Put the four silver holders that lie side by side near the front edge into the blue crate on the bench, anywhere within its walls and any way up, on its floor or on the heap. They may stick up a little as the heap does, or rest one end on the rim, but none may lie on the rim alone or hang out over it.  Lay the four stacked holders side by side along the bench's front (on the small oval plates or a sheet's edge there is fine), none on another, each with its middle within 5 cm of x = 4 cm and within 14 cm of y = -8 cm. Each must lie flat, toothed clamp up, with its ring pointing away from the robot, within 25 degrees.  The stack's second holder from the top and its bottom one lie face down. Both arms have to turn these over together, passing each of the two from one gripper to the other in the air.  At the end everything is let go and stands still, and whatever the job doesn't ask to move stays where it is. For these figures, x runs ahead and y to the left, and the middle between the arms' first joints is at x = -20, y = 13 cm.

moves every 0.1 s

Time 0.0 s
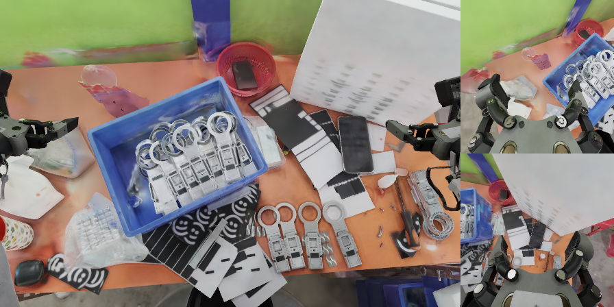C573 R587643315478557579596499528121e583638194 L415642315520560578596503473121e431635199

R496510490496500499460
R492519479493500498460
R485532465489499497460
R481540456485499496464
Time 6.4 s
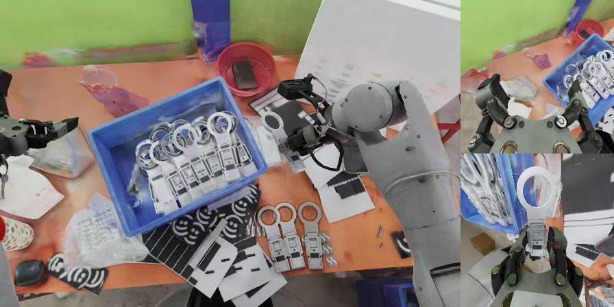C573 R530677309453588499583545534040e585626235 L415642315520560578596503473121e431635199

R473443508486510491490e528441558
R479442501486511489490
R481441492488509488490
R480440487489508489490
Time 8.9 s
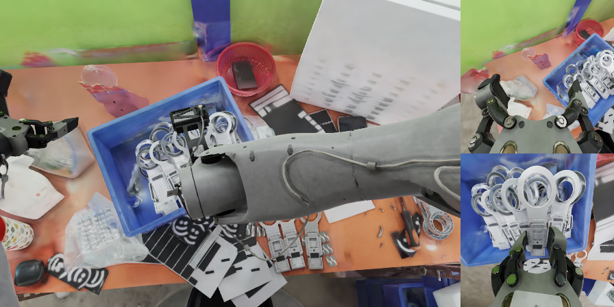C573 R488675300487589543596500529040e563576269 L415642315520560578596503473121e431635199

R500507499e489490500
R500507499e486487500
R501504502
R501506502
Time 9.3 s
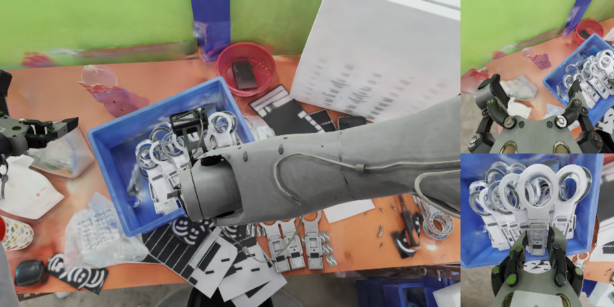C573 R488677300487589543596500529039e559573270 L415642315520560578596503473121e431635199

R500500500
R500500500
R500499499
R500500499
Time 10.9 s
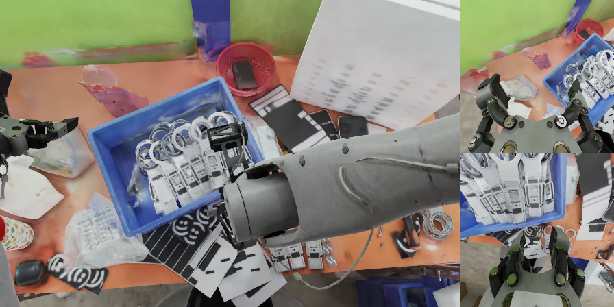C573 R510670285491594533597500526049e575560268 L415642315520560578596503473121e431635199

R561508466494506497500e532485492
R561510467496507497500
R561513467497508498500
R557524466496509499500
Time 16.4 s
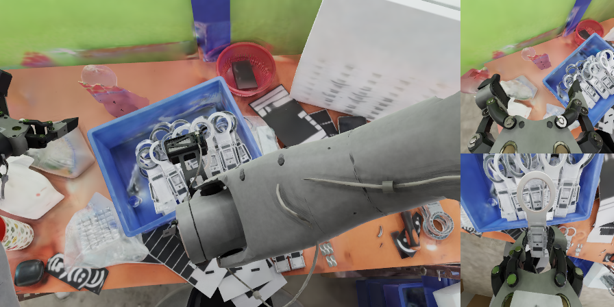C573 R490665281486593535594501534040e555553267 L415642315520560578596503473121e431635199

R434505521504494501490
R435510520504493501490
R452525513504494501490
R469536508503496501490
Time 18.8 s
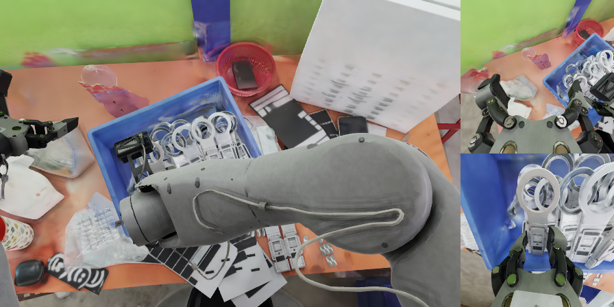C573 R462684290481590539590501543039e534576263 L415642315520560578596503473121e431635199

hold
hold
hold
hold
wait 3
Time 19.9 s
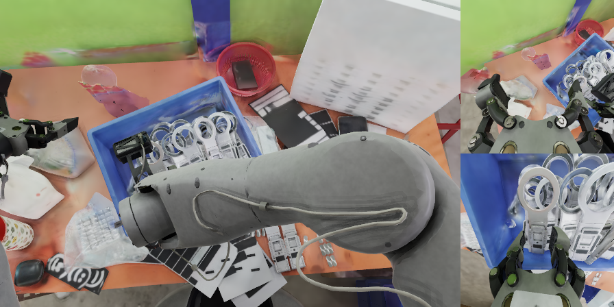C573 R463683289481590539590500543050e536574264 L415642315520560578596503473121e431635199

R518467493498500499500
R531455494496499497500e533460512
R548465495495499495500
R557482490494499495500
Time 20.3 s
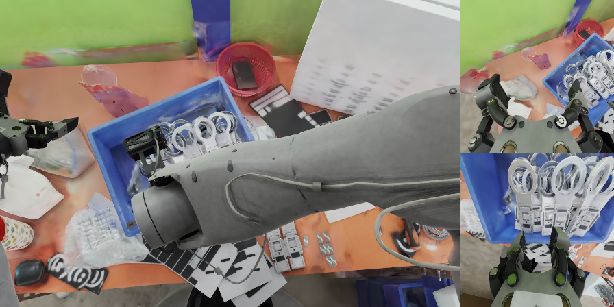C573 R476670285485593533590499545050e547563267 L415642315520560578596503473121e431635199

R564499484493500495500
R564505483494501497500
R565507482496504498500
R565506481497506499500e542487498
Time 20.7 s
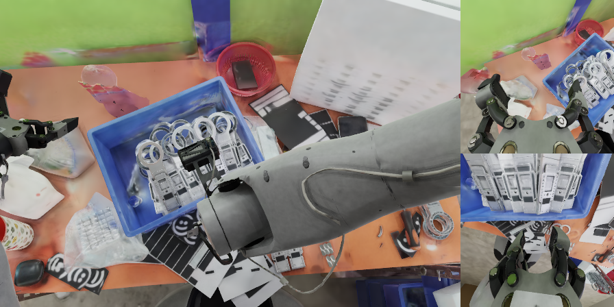C573 R497672279489596527590498543050e562558269 L415642315520560578596503473121e431635199

R564510480497508500500e541490496
R564512482498509500500
R559524482497510501500
R554534483497511501500
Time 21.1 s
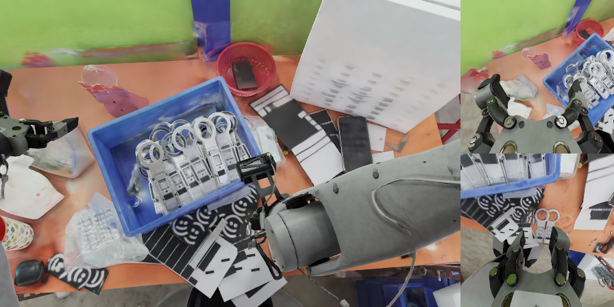C573 R523679272490596526595501531050e579559267 L415642315520560578596503473121e431635199

R545547485497510499500
R537555487497509498500e508539500
R527553491497507498500
R523548492497506498500
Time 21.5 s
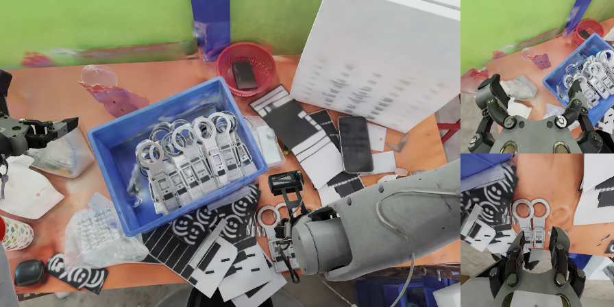C573 R536697268494597523598501521050e583571267 L415642315520560578596503473121e431635199

R511535496499503499500
R505525497
R500512499
R501505499e503505498
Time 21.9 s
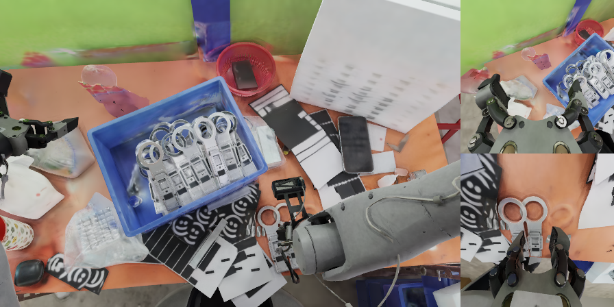C573 R539707267496597523598500518050e582579267 L415642315520560578596503473121e431635199

Re504502499
hold
hold
hold
R500502500
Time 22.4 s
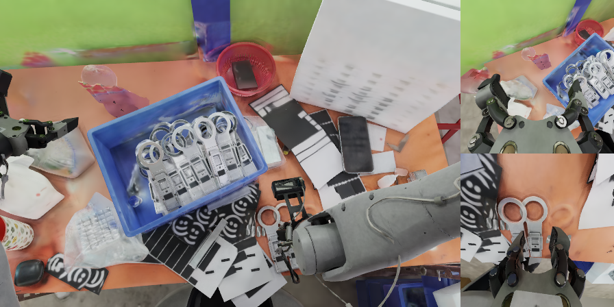C573 R539708267496597523598500518050e583580266 L415642315520560578596503473121e431635199

R500505500
R500506500499499500500
R499507500
R500507501
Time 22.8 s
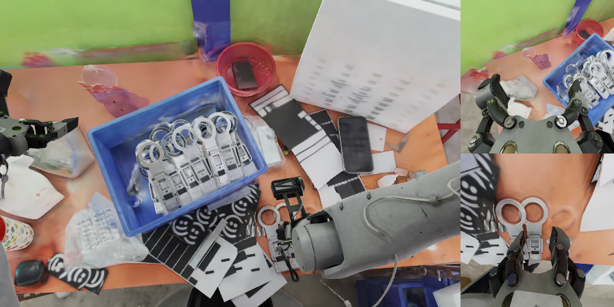C573 R539709267496597522598500519050e582581266 L415642315520560578596503473121e431635199

R500507499
R500507499
R499508499
R500506499
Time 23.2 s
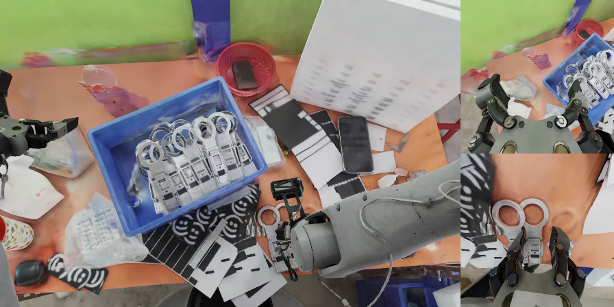C573 R539712268496597522598500519050e581583266 L415642315520560578596503473121e431635199

R500505499
R500505499
R499505499
R499505499
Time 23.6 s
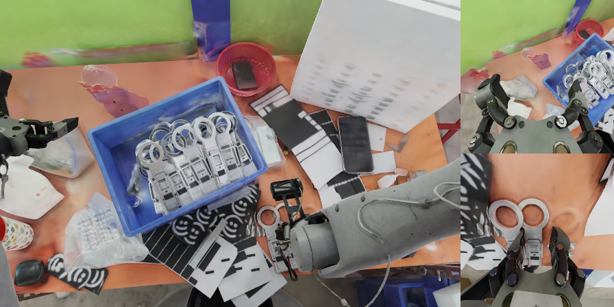C573 R539714268496597522598500519050e581584266 L415642315520560578596503473121e431635199

R500500500
hold
R500499500
hold
R500499500500500500470
R500499499500500500470
R500498499500500500480
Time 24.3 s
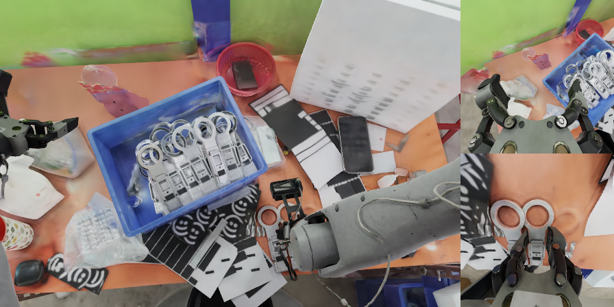C573 R539714268496597522598500519035e581584266 L415642315520560578596503473121e431635199

R500498499500500500486
R504499501500500500486
R508500502500500500486
R514499503
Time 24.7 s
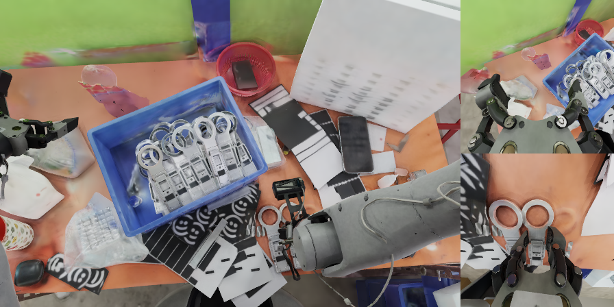C573 R540713268496597522598500519035e582584266 L415642315520560578596503473121e431635199

R518498504
R512477503
R503457502501499500490
R494441504503497501490e524458495
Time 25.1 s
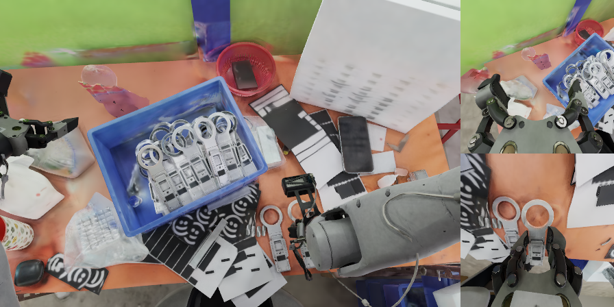C573 R544705268496598522598500520035e586576266 L415642315520560578596503473121e431635199

R493436505504497502490e526455491
R488434506504497503490
R485434508504496502490
R471441513505496502490
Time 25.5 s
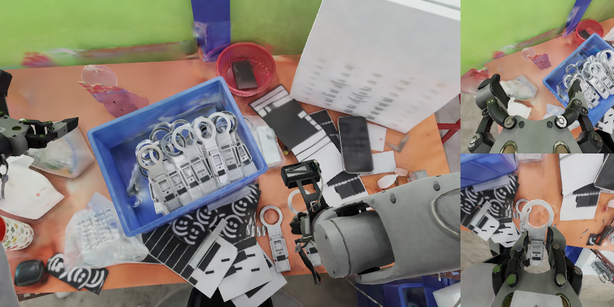C573 R539678270493596526597500525035e592557263 L415642315520560578596503473121e431635199

R460449517505495502490
R447465520505494502490
R441478522505494502490
R436490522504495502490e447497513
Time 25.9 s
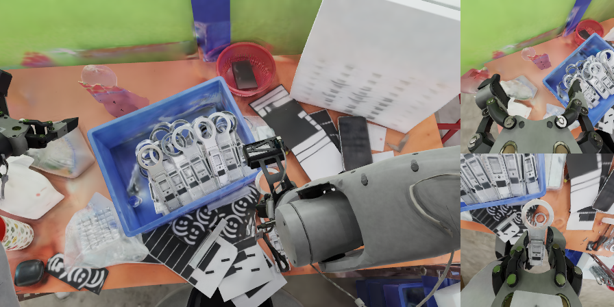C573 R520665278489594531595501531035e582551265 L415642315520560578596503473121e431635199

R435497522503496501490e441499511
R435499523504495501490
R435500522504495501490
R436501520503495501490
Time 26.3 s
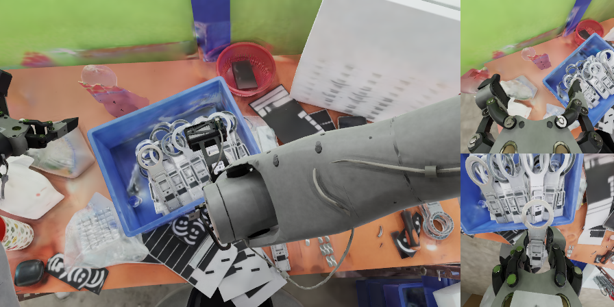C573 R495665288486593535593500536035e561552267 L415642315520560578596503473121e431635199

R435500521503495501490e446508496
R436502521504496501490e447512493
R436505522505495501490
R449519515503496501490
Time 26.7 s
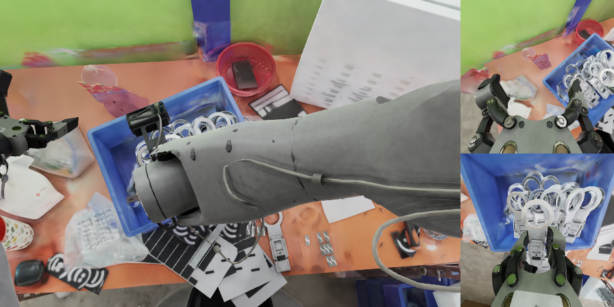C573 R471666297483591538591500541035e543558266 L415642315520560578596503473121e431635199

R464531510503497501490
R483532503e487536498
R492525499e498530500
R498514498
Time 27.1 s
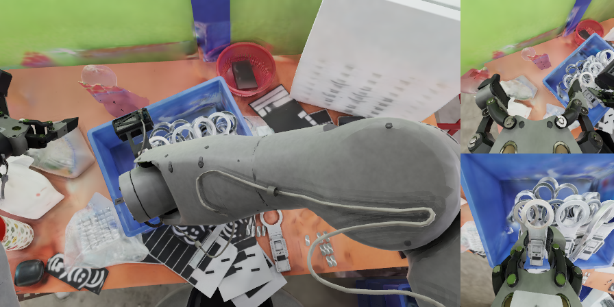C573 R464676299481590540590499544035e536569264 L415642315520560578596503473121e431635199

R500505499
hold
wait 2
R500502500
R500504500
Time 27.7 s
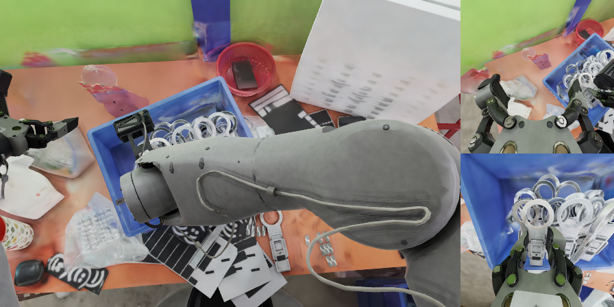C573 R464677298481590540590500543035e536571264 L415642315520560578596503473121e431635199

R500506500
R500506500
R499506500e504510501
R499506500e505511501
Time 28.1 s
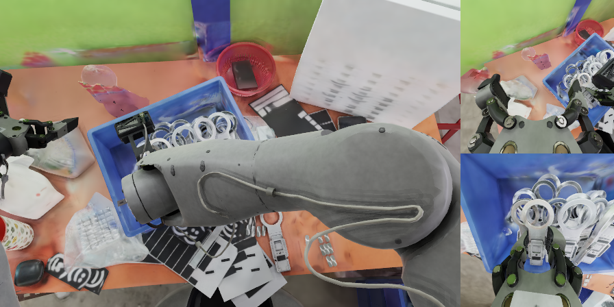C573 R464679299481589541590499544035e536573264 L415642315520560578596503473121e431635199

R500507499
R500500500500500500490
R500500500
R500500499
R501499499
R501498499
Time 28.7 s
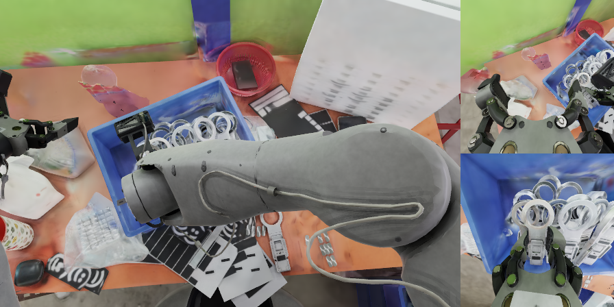C573 R464679299481589541590499543035e537574264 L415642315520560578596503473121e431635199

R500498499
hold
hold
hold
R500500499500500500520
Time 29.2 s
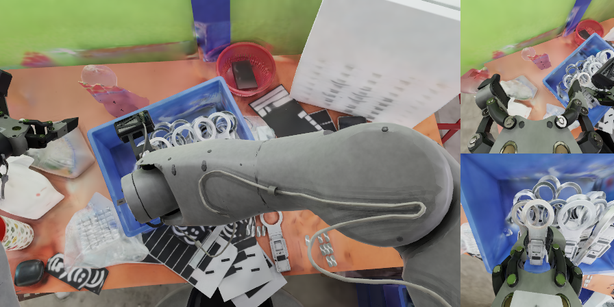C573 R464679299481589541590499543036e537574264 L415642315520560578596503473121e431635199

R500500499500500500520
R502492496500500500516
R504484493
R519472487500501497500
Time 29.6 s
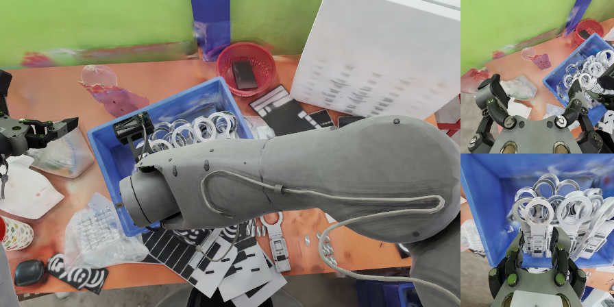C573 R466675296482590541590498543054e539570265 L415642315520560578596503473121e431635199

R533465482500503493500
R544476475500504489500
R549491470501504487500
R551504464499505488500
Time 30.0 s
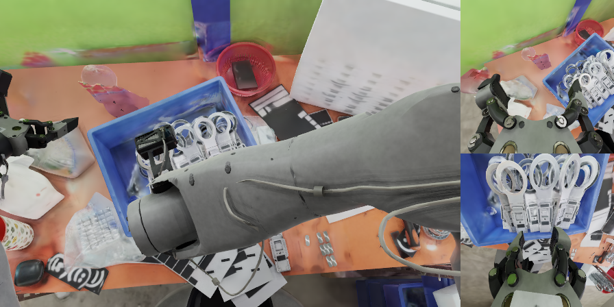C573 R483668285499592540592485536054e545561267 L415642315520560578596503473121e431635199

R552505467500504488500e490472493
R552507466498505493500e504482498
R551508466497505497500
R553513466494506501500
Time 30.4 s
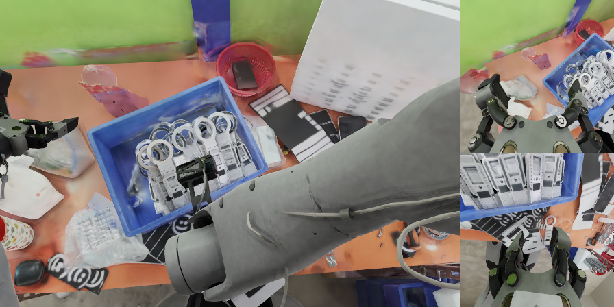C573 R503671272509592537593479530054e547554266 L415642315520560578596503473121e431635199

R552518466492506504500
R549530469492506506500e522503505
R545538472493505507500e518512504
R540547480495502506500
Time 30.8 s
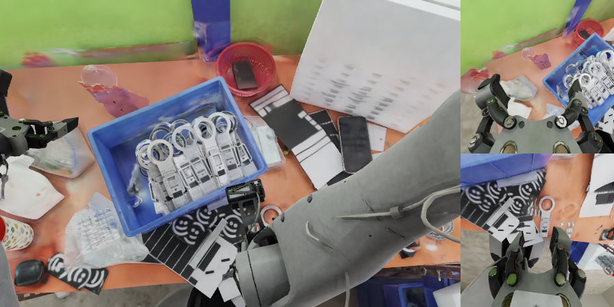C573 R520683261501596528596492525054e557558268 L415642315520560578596503473121e431635199

R534554482494502508500
R527553485494502505500
R523547488495503502500
R511535493e509533499
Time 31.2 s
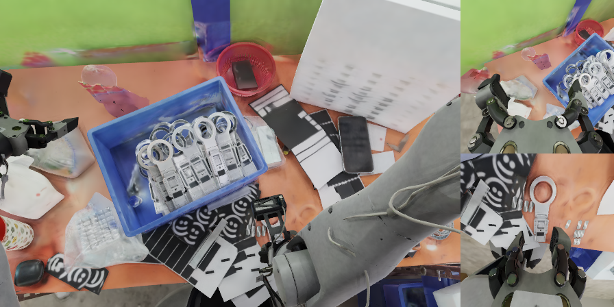C573 R528702256494597522597501524054e562572270 L415642315520560578596503473121e431635199

R507526496e506526498
R502513498
R501505499
hold
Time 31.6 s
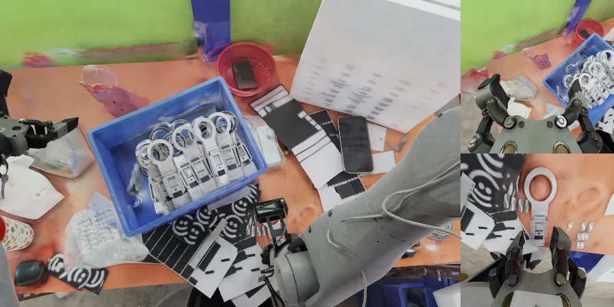C573 R529706255494598521597501523054e563577269 L415642315520560578596503473121e431635199

hold
R501505500500501500500
R502509500500503500500
R503512500
R502514500
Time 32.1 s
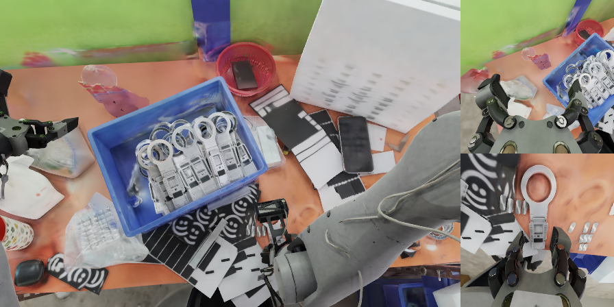C573 R530710255495597522598501521054e563580269 L415642315520560578596503473121e431635199

R502512500
R501509499
R500504500
hold
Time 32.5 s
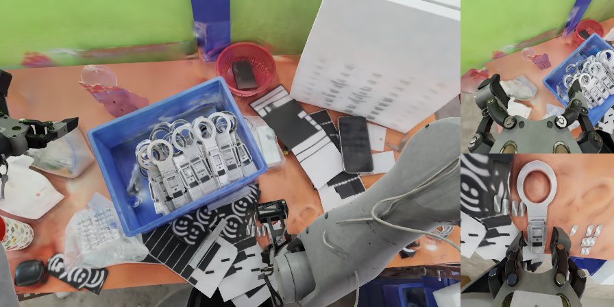C573 R530712255495598522598501520054e563583269 L415642315520560578596503473121e431635199

hold
hold
R500500500501500500466
R500500500501500500466
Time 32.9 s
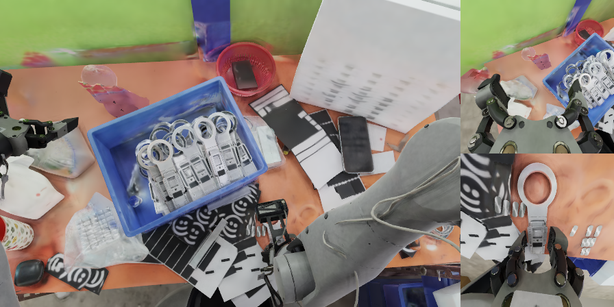C573 R530712256495597522598501520041e563582269 L415642315520560578596503473121e431635199

R500500499500500500477
R500500498499500499483
R500490499500500499483
R500481500500501500483
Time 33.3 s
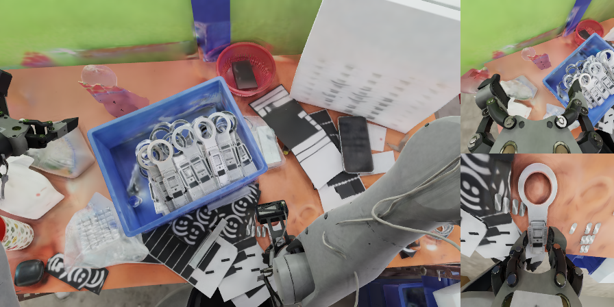C573 R530712255496598522598500520038e563582269 L415642315520560578596503473121e431635199

R498458504502499501490
R498440507504497501490
R495430509505495502490e524444499
R495429510505495502490e528443494
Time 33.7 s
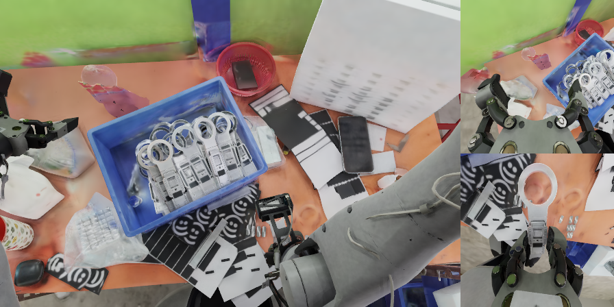C573 R529688256494597525597500525038e568563269 L415642315520560578596503473121e431635199

R488434522505496503490
R482439533506495503490
R474455550508494503490
R469469558508494502490
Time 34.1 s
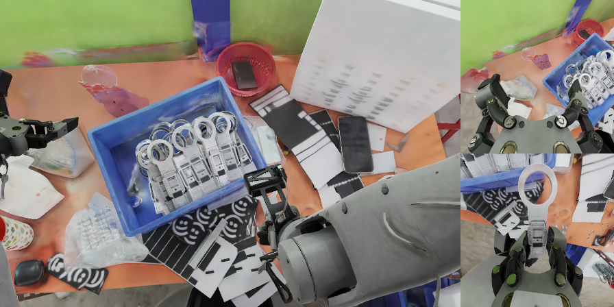C573 R522668269489595530594501533038e572545265 L415642315520560578596503473121e431635199

R466483565507495502490
R463491565506495502490e486502502
R465498564506496502490e484512505
R464502562506496502490
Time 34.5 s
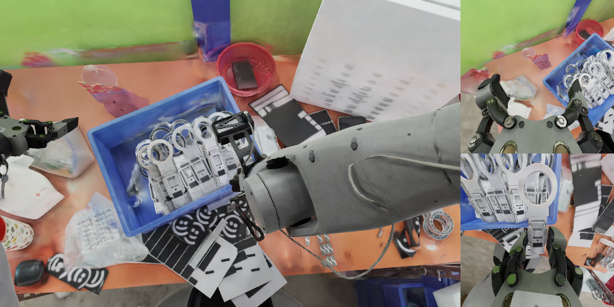C573 R508665294484592536592501540038e566545266 L415642315520560578596503473121e431635199

R472515548505496501490
R480528534504496501490
R492532514e492532508
R497526505e499527506
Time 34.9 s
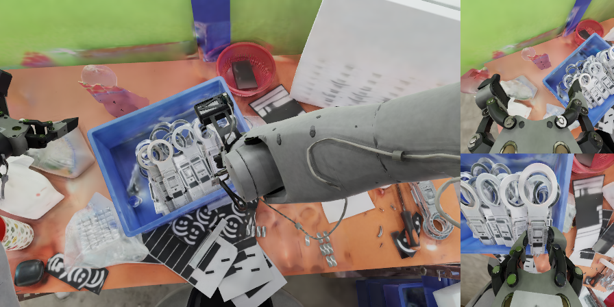C573 R501673305481590540590500544038e559553268 L415642315520560578596503473121e431635199

R499513501
R500504501
R500499502
R500499502
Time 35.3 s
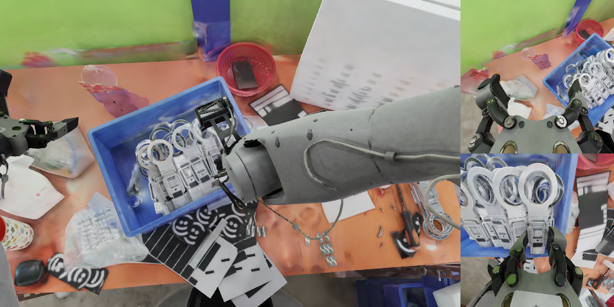C573 R501677305481590539590500544038e560557269 L415642315520560578596503473121e431635199

R500499502
R500499502
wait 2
R500502501
R500505501
R500507500
R500507499
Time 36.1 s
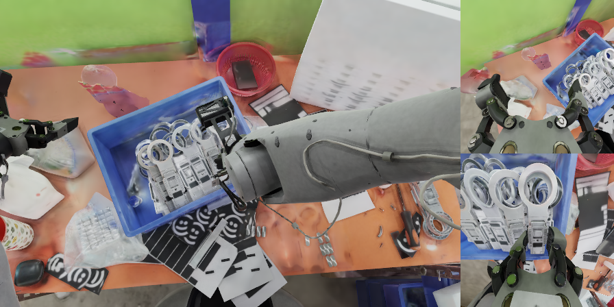C573 R501678306481590540590500543038e560558269 L415642315520560578596503473121e431635199

R500507498
R500500500
R500500500
hold
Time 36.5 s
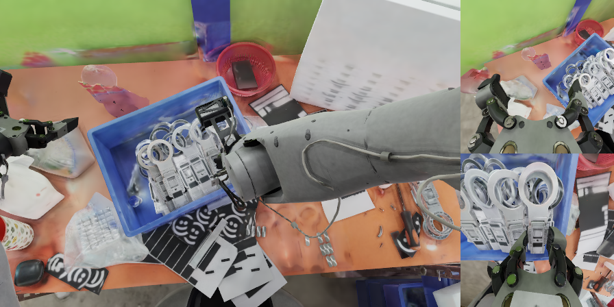C573 R501679306481590539590500543038e559559269 L415642315520560578596503473121e431635199

hold
hold
hold
R500500499500500500517
R500500499500500500517
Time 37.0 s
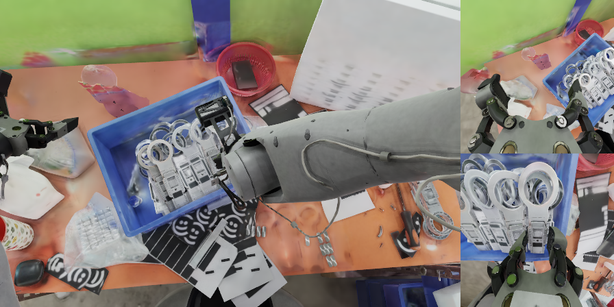C573 R501679306481590540590500543040e559559269 L415642315520560578596503473121e431635199

R503492496500500500514
R505483492
R522475495502487498500
R537471498504473495500
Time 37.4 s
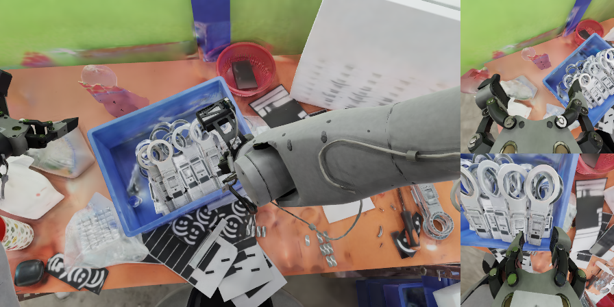C573 R503674303478590538586500551054e562553268 L415642315520560578596503473121e431635199

R553478500505470492500
R554484499505469492500e526469487
R556495496504469491500e525480490
R555501495504470492500
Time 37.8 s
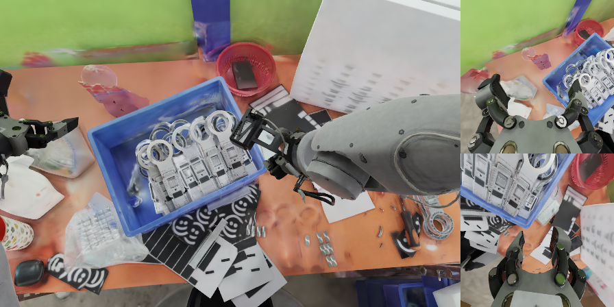C573 R525668302470590531547486587054e571539263 L415642315520560578596503473121e431635199

R555505493504470492500
R556506492504469492500
R557506492504469492500e514497496
R557507493503470491500e516500498
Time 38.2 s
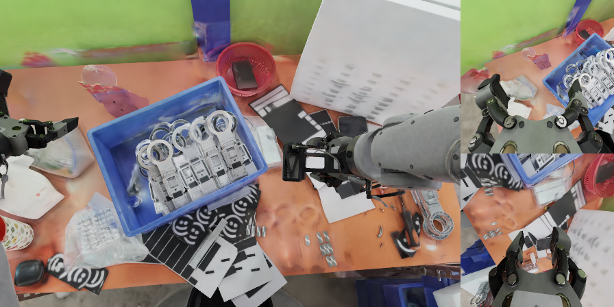C573 R547671297469593520499478598054e575537261 L415642315520560578596503473121e431635199

R554507495503470492500
R552507495503469493500
R553509494502469492500
R553510494501469492500
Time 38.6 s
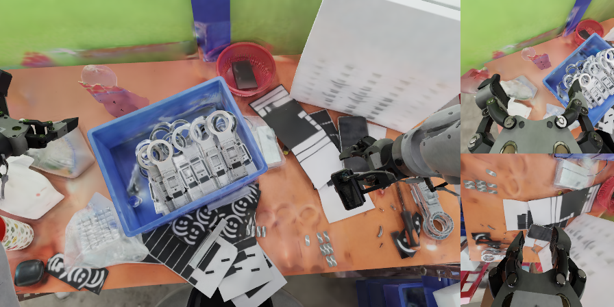C573 R565673295471595511459477588054e577538262 L415642315520560578596503473121e431635199

R557511494500468493500e512515504
R562513493499467493500e517519504
R563514495499469493500
R560514495499469493500
